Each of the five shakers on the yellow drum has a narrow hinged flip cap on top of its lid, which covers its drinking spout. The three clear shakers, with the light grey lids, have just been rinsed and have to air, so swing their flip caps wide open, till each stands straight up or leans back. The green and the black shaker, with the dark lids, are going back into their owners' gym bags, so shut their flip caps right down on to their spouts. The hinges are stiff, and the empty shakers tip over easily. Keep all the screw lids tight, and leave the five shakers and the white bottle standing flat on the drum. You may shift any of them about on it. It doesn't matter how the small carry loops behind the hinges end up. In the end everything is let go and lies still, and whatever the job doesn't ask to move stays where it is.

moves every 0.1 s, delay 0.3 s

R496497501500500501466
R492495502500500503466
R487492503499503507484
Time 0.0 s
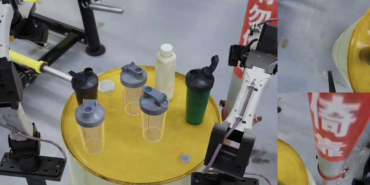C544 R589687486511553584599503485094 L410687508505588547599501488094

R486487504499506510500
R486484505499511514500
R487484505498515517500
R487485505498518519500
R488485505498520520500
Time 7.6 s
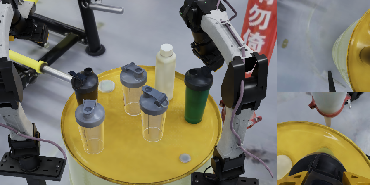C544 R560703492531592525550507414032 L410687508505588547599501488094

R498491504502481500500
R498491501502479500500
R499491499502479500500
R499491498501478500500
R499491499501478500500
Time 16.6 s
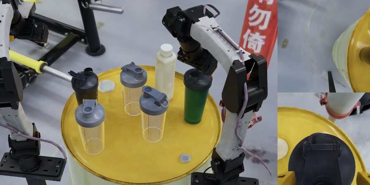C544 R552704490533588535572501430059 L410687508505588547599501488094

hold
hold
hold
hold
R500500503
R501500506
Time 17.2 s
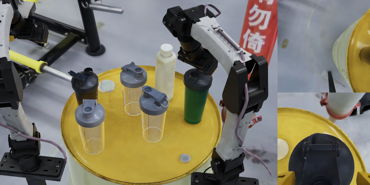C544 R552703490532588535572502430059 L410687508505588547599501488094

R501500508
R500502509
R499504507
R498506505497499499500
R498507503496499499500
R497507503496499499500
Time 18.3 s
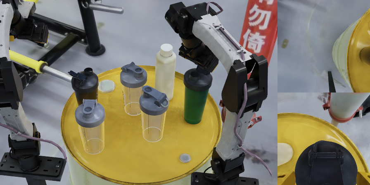C544 R552702492532587537571504430059 L410687508505588547599501488094

R499502499
R499502499
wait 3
R500501499499500500467
R500501499499500500467
R500501499499500500484
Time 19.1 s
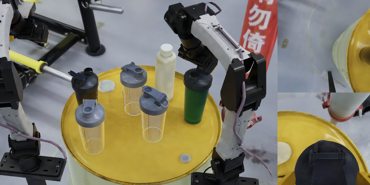C544 R552703493532588536571502430059 L410687508505588547599501488094

R500501500500500500495
R500508500502500498495
R500514500504500497495
R500515499503500497505
R496514495502500496500
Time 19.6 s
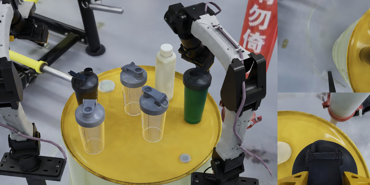C544 R552703493532587536571502430032 L410687508505588547599501488094

R493515494504500494500
R493516493506500491500
R493516492508501490500
R494516492509501489500
R495516492509501489500
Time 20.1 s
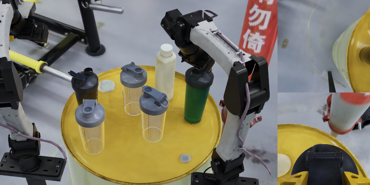C544 R554703494541579546572503431032 L410687508505588547599501488094

R495516492509501489500
R496516493510501489500
R497516493510501489500
R498516493510501489500
R498516493510501489500
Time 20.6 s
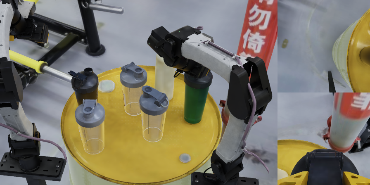C544 R552704494554560559573502432032 L410687508505588547599501488094

R498516494510501488500
R498513495509501488500
R498511496508501490500
R499511497504501495500
R500511497
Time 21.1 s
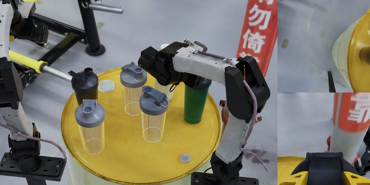C544 R551705493563538568573502432032 L410687508505588547599501488094

R500511497
R500512497
R500512497
R500511497
R499511497
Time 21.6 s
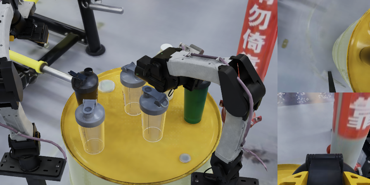C544 R551705493565529570573502432031 L410687508505588547599501488094

R499511498497500501500
R499511498497500501500
R499510497496500501500
R499510497495500501500
R499510498496500501500
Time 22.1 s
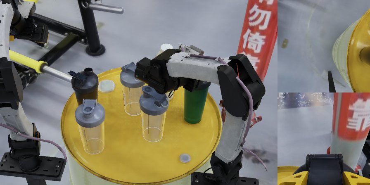C544 R551705492565526571573502432031 L410687508505588547599501488094

R499510498496500502500
R499510498496500502500
R499510498495500501500
R499510498495500501500
R499510498495500501500
R499510498495500501500
R499510498495500502500
R500505499498500501500 L506502496501502499466
R501500500500500500500 L511505491503503499466
R501500500499500500529 L520507487507506497483
R501501500499500500529 L528505483512509495500
R499491502501500501516 L535505482516511493500
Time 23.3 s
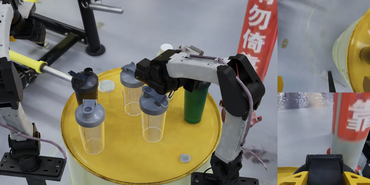C544 R551705492566526571573502432031 L410688508505588547599501487069

R498479504505500501500 L539507482517512491500
R498465505507500502500 L541509483517513490500
R497454506509500502500 L540510485517513490500
R497445507508499504500 L539510485516513490500
R497443507507498505500 L535509486514512490500
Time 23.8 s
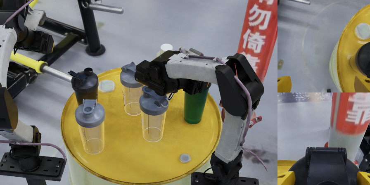C544 R551708492566530569573499431059 L421691504516576563597501475060

R498452505506498504500 L525507489509508493500
R501462502501498502500 L522508490508508493500
R502470500499498501500 L521507491510508493500
R502472501498498502500 L520509490509508494500
R502476501 L514506491506505496500
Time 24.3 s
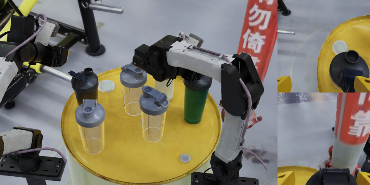C544 R549696493564533570573502432059 L435692499534556575591499459060

R502476501500499501500 L511506493505504496500
R503477501500499500500 L509507495505503497500
R502477502501499500500 L508508494506503497500
R503478502500498500500 L508507495506503497500
R503479502 L505506496504502498500
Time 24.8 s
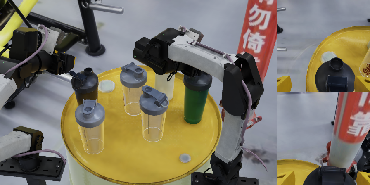C544 R548693492562539568575497434059 L442693496545543578587498451060

R504479502 L505506496505502498500
R504480502504500499500 L506504496508503497500
R505480503505500500500 L506504496508503497500
R504480503506500500500 L503504497504501498500
R504483502505500500500 L502504498
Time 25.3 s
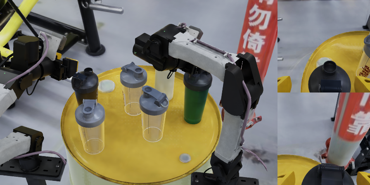C544 R548692492561543567576494435059 L444695495550534580585499447060

R504485501505500499500 L501502499
R504489501504500499500 L501502499
R503492500503500500500 L501502499
R502495499
R501497499
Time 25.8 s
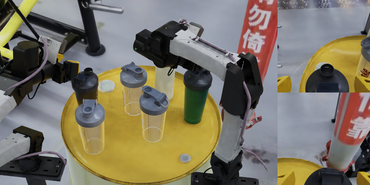C544 R548689493561542568576495435059 L445695494552529581584500446060

hold
hold
hold
L501514500499501501500
L502526500498501501500
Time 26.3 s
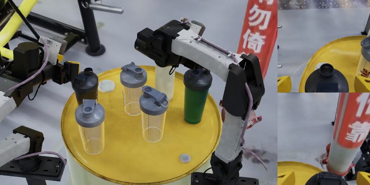C544 R549687493561540569576496435059 L446696494551529581584500446060

L502526499497501502500
L503523500
L503518502500501500500
L502520502
L501518501500501500500
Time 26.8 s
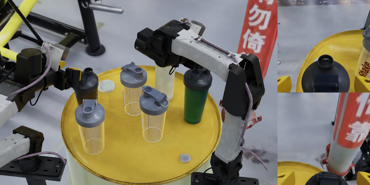C544 R549687493561540569576496435059 L446703494552531580584500446060

L501513501
L501509501
L501508502501501500500
L501508502
L501509502501501499500
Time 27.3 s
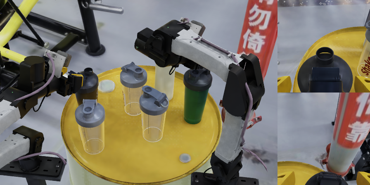C544 R549687493561540569576496435059 L447710495552530580584500445060

L502509502
L502507501501501499500
L501505500
L500502500
hold
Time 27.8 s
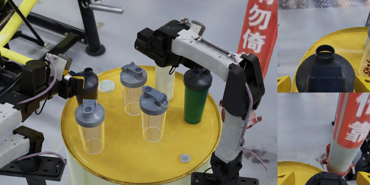C544 R549687493561540569576496435059 L448713496553527581584501445060

hold
hold
L501500500500501500465
L501500500500501500465
L501500500500501500484
L500501500500500500494
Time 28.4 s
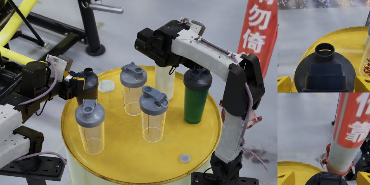C544 R549687493561540569576496435059 L448714496553527580583500445051

L500506501498500502494
L500511501495499503494
L500511502491499506504
L500509503487499509500
L500508504483499512500
L501508504482499514500
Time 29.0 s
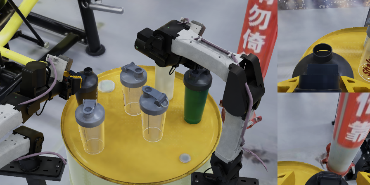C544 R549687493561540569576496435059 L448714496553527580583500444032

L501509503481499514500
L501509503481499514500
L501509503481499514500
L501509503481499514500
L501509503482499515500
